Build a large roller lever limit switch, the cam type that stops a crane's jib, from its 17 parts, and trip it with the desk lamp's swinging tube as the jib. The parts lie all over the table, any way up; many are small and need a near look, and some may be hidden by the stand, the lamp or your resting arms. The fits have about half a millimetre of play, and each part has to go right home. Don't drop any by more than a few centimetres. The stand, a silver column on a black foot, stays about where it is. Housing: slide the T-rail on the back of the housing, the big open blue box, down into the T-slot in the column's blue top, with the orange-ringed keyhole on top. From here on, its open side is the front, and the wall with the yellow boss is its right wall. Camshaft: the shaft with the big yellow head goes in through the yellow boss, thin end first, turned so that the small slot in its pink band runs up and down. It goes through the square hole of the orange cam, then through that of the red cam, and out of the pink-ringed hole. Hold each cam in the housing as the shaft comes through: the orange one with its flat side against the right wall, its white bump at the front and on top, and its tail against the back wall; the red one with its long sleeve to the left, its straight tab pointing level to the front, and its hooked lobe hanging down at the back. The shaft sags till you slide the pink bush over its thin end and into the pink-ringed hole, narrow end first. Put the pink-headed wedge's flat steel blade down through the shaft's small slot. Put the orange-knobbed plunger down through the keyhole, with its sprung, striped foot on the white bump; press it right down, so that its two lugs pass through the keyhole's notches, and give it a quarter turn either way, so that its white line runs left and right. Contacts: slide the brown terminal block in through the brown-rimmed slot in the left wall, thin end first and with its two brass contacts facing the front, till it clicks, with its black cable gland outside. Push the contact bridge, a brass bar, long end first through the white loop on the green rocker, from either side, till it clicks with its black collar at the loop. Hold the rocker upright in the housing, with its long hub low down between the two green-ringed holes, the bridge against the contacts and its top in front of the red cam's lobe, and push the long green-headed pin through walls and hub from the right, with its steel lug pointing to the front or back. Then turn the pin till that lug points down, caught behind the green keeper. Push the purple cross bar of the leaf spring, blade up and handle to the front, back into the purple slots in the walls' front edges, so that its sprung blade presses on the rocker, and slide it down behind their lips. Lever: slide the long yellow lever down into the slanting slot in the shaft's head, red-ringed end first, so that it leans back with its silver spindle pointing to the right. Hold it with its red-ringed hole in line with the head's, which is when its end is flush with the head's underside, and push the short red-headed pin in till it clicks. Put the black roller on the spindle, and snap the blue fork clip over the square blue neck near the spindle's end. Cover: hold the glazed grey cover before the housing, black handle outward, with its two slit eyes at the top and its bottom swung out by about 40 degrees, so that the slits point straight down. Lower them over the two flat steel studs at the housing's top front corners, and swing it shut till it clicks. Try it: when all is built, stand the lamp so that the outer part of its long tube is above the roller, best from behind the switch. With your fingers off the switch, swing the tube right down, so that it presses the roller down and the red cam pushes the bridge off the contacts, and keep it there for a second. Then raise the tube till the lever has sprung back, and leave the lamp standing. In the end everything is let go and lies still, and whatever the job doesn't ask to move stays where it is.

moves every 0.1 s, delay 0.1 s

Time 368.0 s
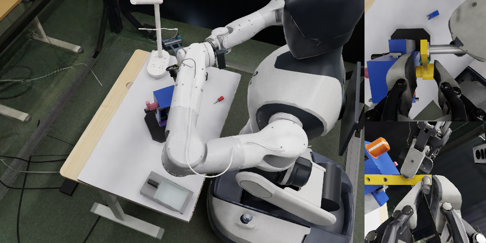C557 R502725459437476426482412544010e613725539 L498732452479585548592501539023e501688344

L499506503
L499504502
L500503502
L500502501
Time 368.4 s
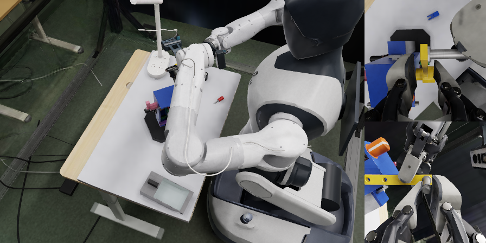C557 R502725459437476426482412544010e613725539 L497734453479585548592501540023e501688345

hold
L500500501500501500477
L500500501500501500477
L500500500500500500488
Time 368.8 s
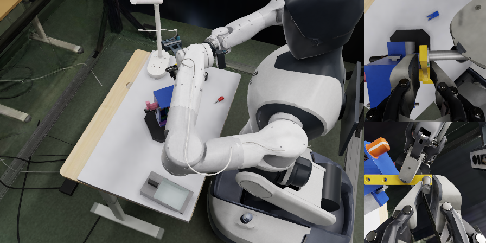C557 R502725459437476426482412544010e613725539 L497734453479585548592501539007e501688345

L501500500500500500494
L500500500500500500494
L500500500500500500494
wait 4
R500500500500500500514
R500500500500500500512
R500500500500500500510
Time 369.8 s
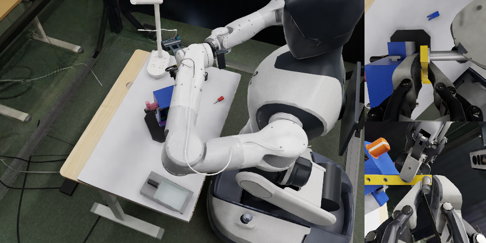C557 R502725459437476426482412544020e613725539 L497734453479585548592501539007e501688345

hold
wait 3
R504502506
R508504511
R507504510
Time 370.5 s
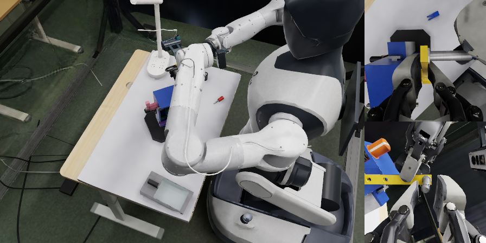C557 R504725460438476426482412544021e614725539 L497734453479585548592501539007e501688345

R506504508
R506503508
R506503508
R505503507
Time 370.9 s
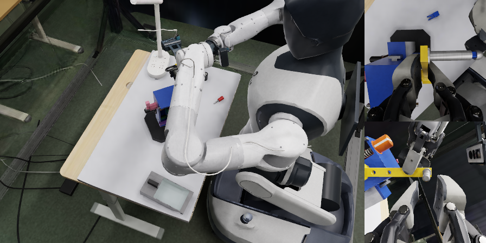C557 R506727463438476426482412544021e617724540 L497734453479585548592501539007e501688345

R505503506
R505503507
R505503507
R503502505
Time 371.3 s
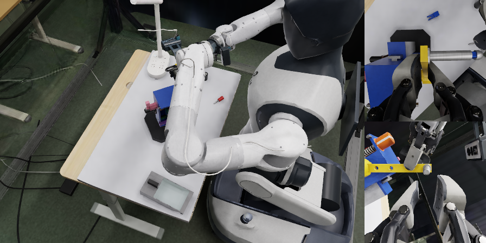C557 R508727465438476426482412544021e619723540 L497734453479585548592501539007e501688345

R501501503
hold
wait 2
Re505512497
Re509526492
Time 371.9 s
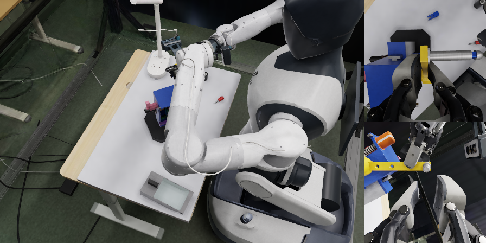C557 R509728466438477425482412543021e621725539 L497734453479585548592501539007e501688345

Re511534489
R499500502e510536486
R499500503e509535484
R499499503e508533483
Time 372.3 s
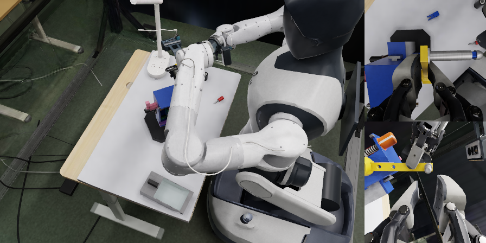C557 R509728465438477425481412543021e624737534 L497734453479585548592501539007e501688345

R499499503e506533481
R499499503e505532480
R499498502e503531478
R499498502e501530477
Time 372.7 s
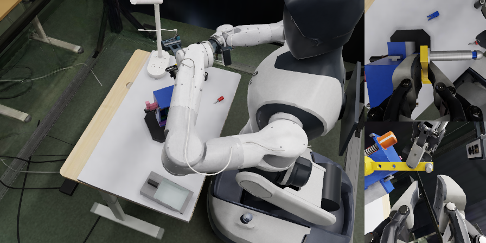C557 R509728465438477425481412543021e626750526 L497734453479585548592501539007e501688345

R500498502e500529476
R500498503e499527475
R500498502e497526473
R499497502e495525472
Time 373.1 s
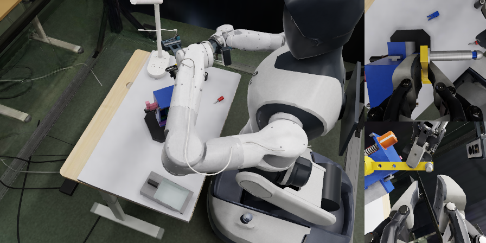C557 R509728466438477425481412543021e625761517 L497734453479585548592501539007e501688345

R499497502e494524471
R500497502e493521472
R500498502
R500498502
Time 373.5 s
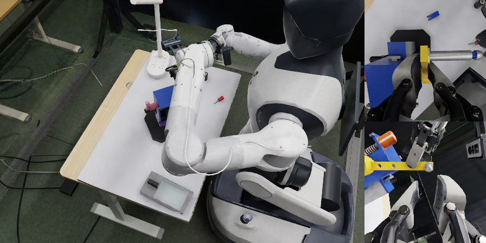C557 R509728466438476426482412544021e623768508 L497734453479585548592501539007e501688345

hold
hold
hold
hold
R509509507499502495519
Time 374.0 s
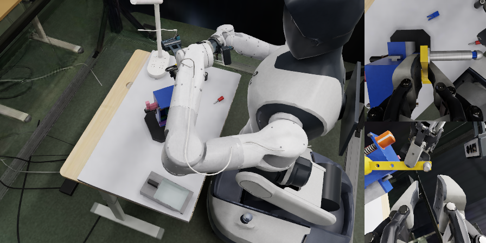C557 R509728466437476426482412544021e624769507 L497734453479585548592501539007e501688345

R519519513498504490519
R523525516498504488512
R523526515498504487500
R522527515498505486500
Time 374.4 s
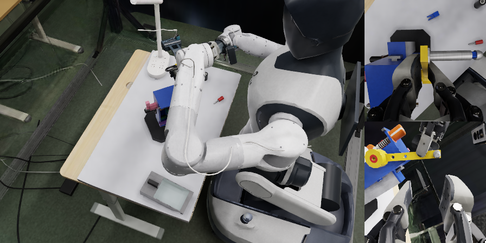C557 R516735471432482429473416547039e634767505 L497734453479585548592501539007e501688345

R518523511498505488500
R518524511498505488500
R521526511497505487500e534480498
R517521510498504489500e529479503
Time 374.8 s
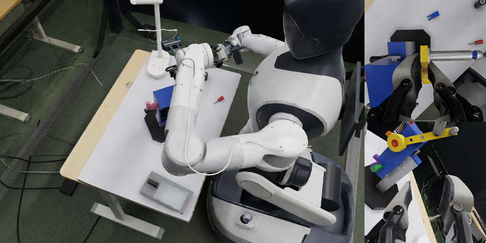C557 R524745476424494435461425554039e648762501 L497734453479585548592501539007e501688345

R517524508499504487500
R520527510498505485500
R516521508498504489500e522481500
R515521508497504489500e521477504
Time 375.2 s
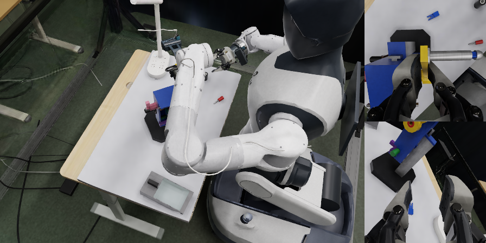C557 R531754480420505440452434558039e658756500 L497734453479585548592501539007e501688345

R519528508497504485500
R515522506498503489500
R514521506498504489500e515480502
R517526507498505485500e517475505
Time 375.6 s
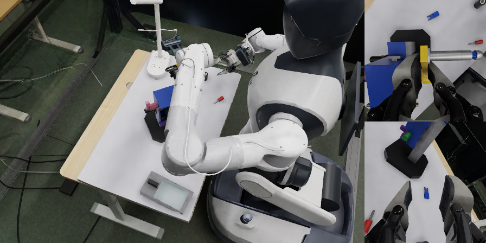C557 R536762482419515443446444563039e664750500 L497734453479585548592501539007e501688345

R513522504499503489500
R513521503498503489500
R516527505497505485500e510479504
R518532505497506482500e510475508
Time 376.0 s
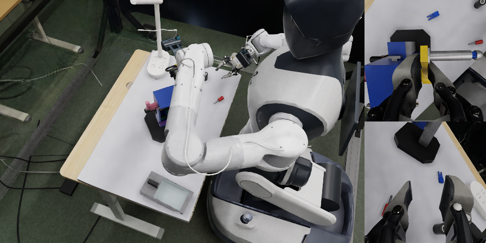C557 R542771484420528447440457568039e668743500 L497734453479585548592501539007e501688345

R518533503497506481500
R517532502497506482500
R516530501497505483500
R509518499498503490500e500489508
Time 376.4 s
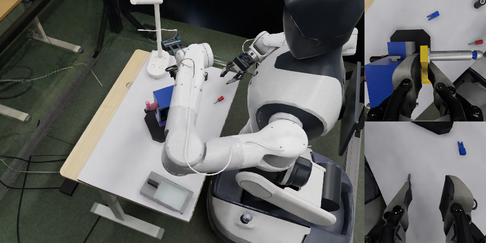C557 R549786486426548453438478576039e671736502 L497734453479585548592501539007e501688345

R507516498498503491500e499490510
R508519498498503489500
R509519498498503489500
R505511499499502494500
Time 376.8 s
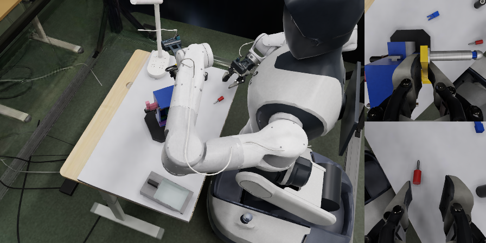C557 R552792486431556455439489579039e671734505 L497734453479585548592501539007e501688345

R503510498499502495500
R502510497499502494500
R502510497498501494500
R501507497499501496500
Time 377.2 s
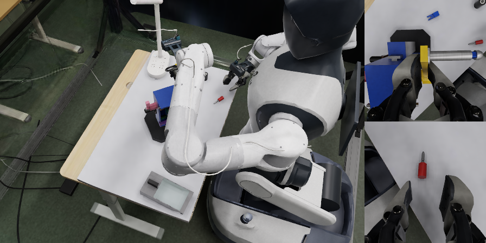C557 R553796485434560456441494580039e670733506 L497734453479585548592501539007e501688345

R501508499500502496500e498506499
R501507498499501496500e498507499
R500506497498501496500
R500505499499501497500
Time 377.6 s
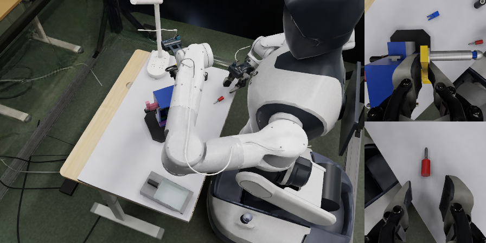C557 R554799484437564456442499581039e669734507 L497734453479585548592501539007e501688345

R500503500
hold
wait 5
R494506496500500500492
R488512491501500499492
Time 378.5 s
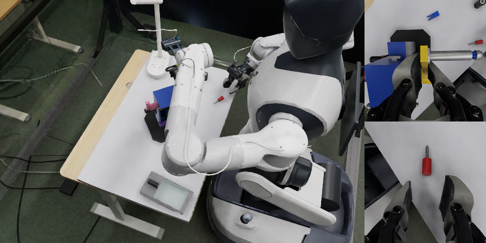C557 R554800484437565456443500582038e668735508 L497734453479585548592501539007e501688345

R486513489500500499495
R487512489
R491510493
R493508494
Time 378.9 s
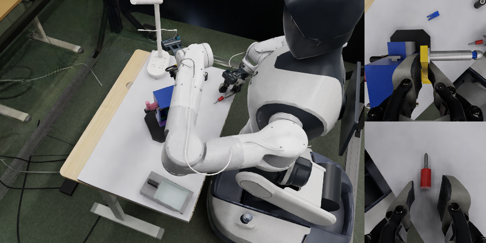C557 R549805481438565457443500582032e663739512 L497734453479585548592501539007e501688345

R495505496
R497503497
R499501499
hold
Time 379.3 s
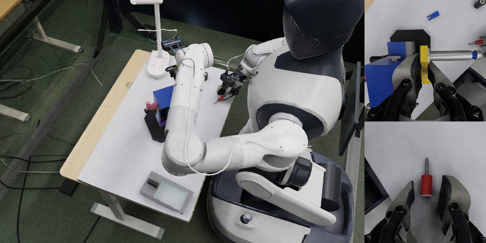C557 R547807479438565456443500582032e661741513 L497734453479585548592501539007e501688345

R500501500500500500468
R500501500500500500468
R500500500500500500480
R500500500500500500485
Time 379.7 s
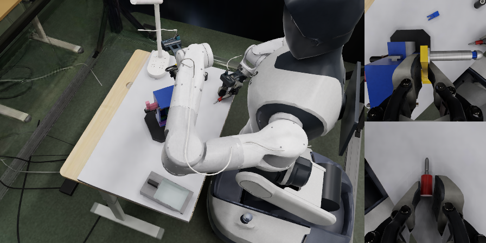C557 R547807479438565456443500582016e661741513 L497734453479585548592501539007e501688345

R500500500500500500485
R500500500500500500485
R500496500
R500492500
R500482500
R500475500
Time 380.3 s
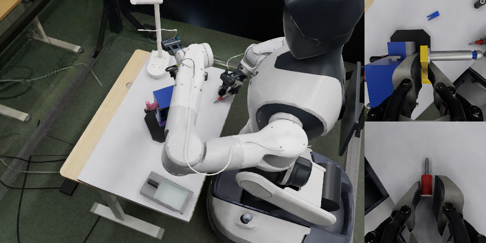C557 R547804479438565457443501582016e661740513 L497734453479585548592501539007e501688345

R500482499
R500493499
hold
hold
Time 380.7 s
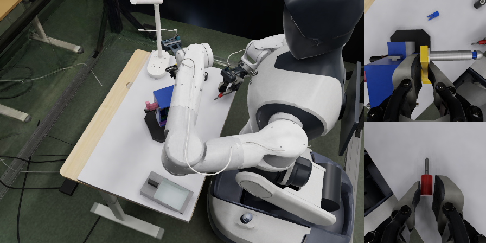C557 R547800479438565457443500582016e661739514 L497734453479585548592501539007e501688345

hold
R496491494493501497490
R491483489485503494490
R486480490484504494490
R486481490484504493490
R486481489483503493490
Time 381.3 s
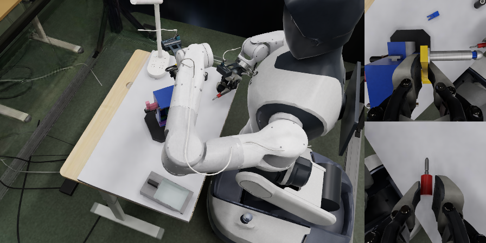C557 R543792474442559445448526582016e657739518 L497734453479585548592501539007e501688345

R486481489483503493490
R486481490484504493490
R487481489484504493490
R487481489483504493490
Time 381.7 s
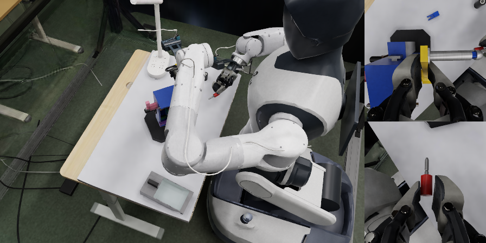C557 R539785469444551435456548576016e651740522 L497734453479585548592501539007e501688345

R487481489483504493490
R486481489483503493490
R486481488483503493490
R486481489483504493490
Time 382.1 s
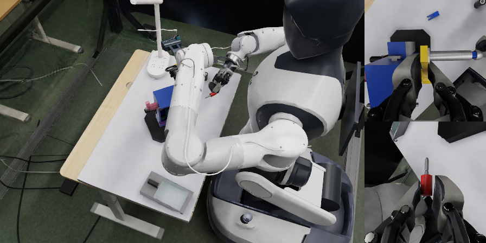C557 R534777464445539426466570563016e645742524 L497734453479585548592501539007e501688345

R486480488483504493490
R486480488483504493490
R486480488483504493490
R487480488482504493490
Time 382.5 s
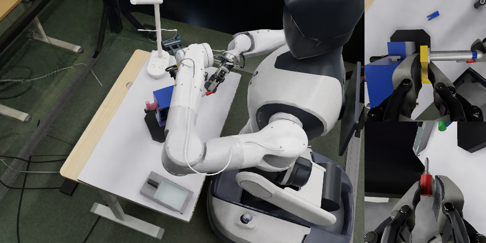C557 R528768459444524421479588542016e641749522 L497734453479585548592501539007e501688345

R487479487482504493490
R487480487482504493490
R486479487482504493490
R486480488482504493490
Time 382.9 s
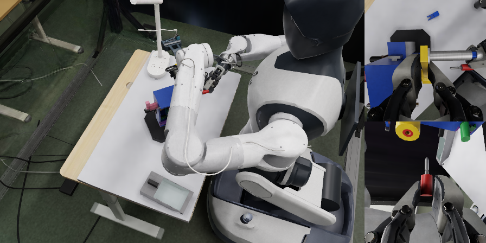C557 R523760455442512420490597521016e638755518 L497734453479585548592501539007e501688345

R487479488482504493490
R489488491490502496490
R492496494
R492499497
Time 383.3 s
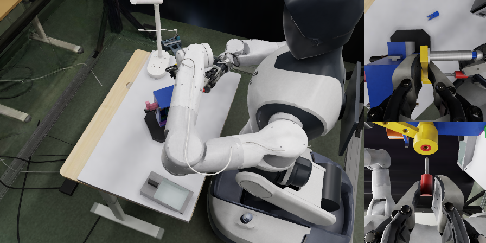C557 R518754450439501421497600504016e635761514 L497734453479585548592501539007e501688345

R494500498
R497500499
hold
hold
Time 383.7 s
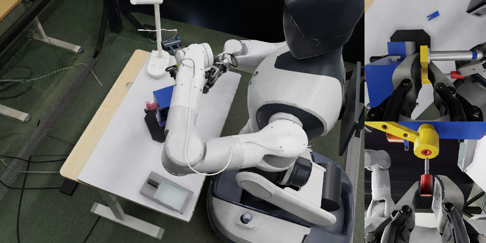C557 R517754450439501421497600504016e633762513 L497734453479585548592501539007e501688345

hold
R497500499
R495499499500501500490
R497499499
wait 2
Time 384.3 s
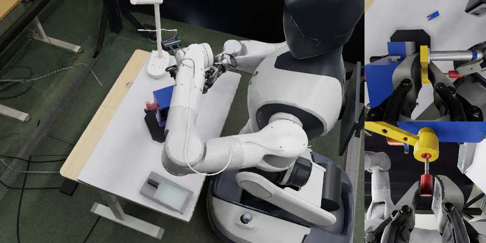C557 R516754450438501421497600504016e632762513 L497734453479585548592501539007e501688345

hold
R500499499
R499499499
hold
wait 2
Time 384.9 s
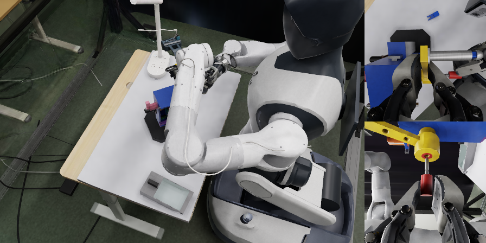C557 R516754449439501421497600504016e632763513 L497734453479585548592501539007e501688345

hold
R499500500
R498500499
R497500499
R497500499
R496500499
R496500499
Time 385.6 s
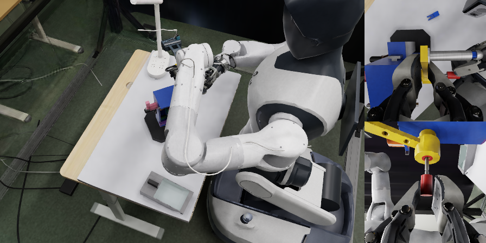C557 R515754449439501421497600504015e631763512 L497734453479585548592501539007e501688345

R497500499
R497500499
R498500499
hold
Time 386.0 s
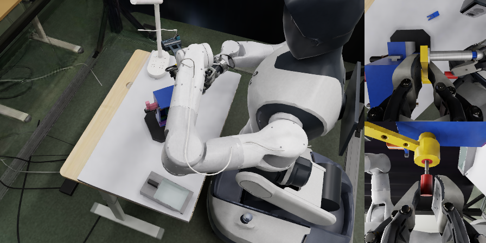C557 R513754448438501421497600504015e629764512 L497734453479585548592501539007e501688345

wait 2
R499500500
R497500499
R497500499
R497500499
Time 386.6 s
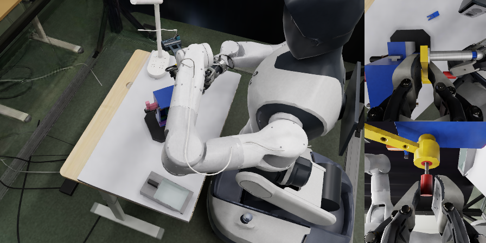C557 R513754448438501421497600504015e628764512 L497734453479585548592501539007e501688345

R497500498
R496500498
R496500498
R497500499
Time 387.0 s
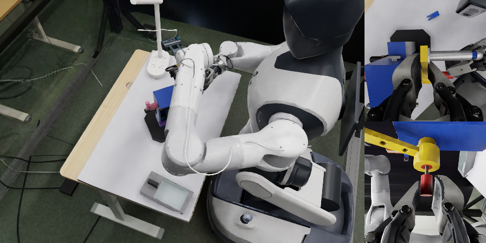C557 R511754448438501421497600504015e627765511 L497734453479585548592501539007e501688345

R497500499
R497500498
R497500498
R497500498
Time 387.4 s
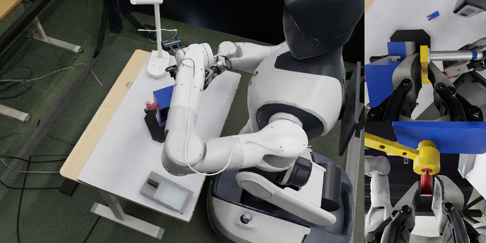C557 R510754447438501421497600504015e625766511 L497734453479585548592501539007e501688345

R497500498
R497500498
R497500498
R497500498
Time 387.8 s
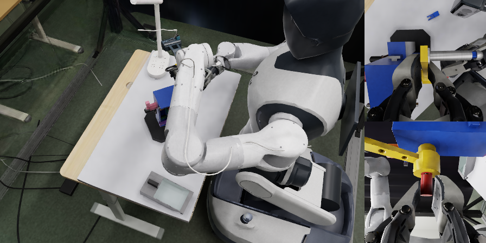C557 R509754446438501421497600504015e624766511 L497734453479585548592501539007e501688345

R497500498
R497500499
R498500499
R498500500
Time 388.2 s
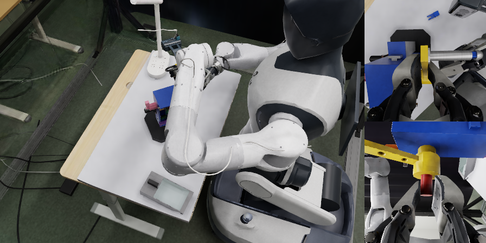C557 R508754446439501421497600504015e623767510 L497735453479585548592501539007e501688345

R498500500
R498500500
hold
hold
R498500501
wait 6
R498500501499502500514
R498500501499502500512
R499500501500501500510
hold
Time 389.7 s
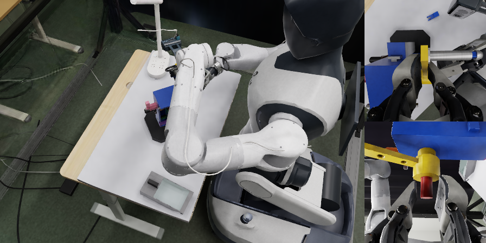C557 R507754446438501422498600503026e623767510 L497734454479585548592500539007e501688345

hold
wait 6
R507500509
R515500519
R516508527508499502525
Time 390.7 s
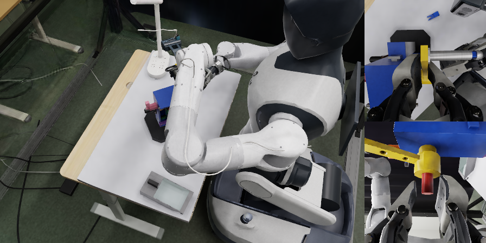C557 R510753449438501421497600503026e626765512 L497734453479585548592501539007e501688345

R513517529515497505525
R510519531518497506516
R510521531519497505500
R511520531519496505500
